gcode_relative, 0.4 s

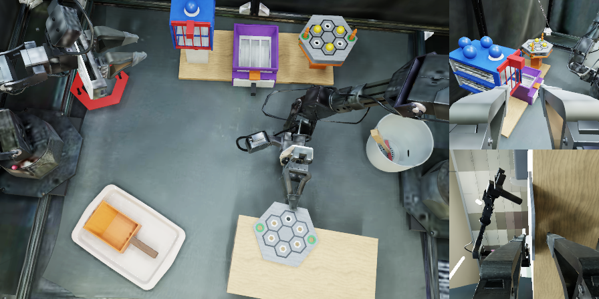R -80 -110 97, -99 12 0, 0 -1 -100, 21. L 151 214 270, 49 -83 -27, -86 -51 0, 29. Camera -225 24 916, 29 2 -96, 10 -99 1

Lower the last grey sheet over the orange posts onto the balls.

T1 G91 G1 X-0.6 Y-0.1 Z0.3 A0.0 B0.0 C0.0 S21.5
T2 G91 G1 X0.0 Y0.0 Z0.0 A0.0 B0.0 C0.0 S29.9
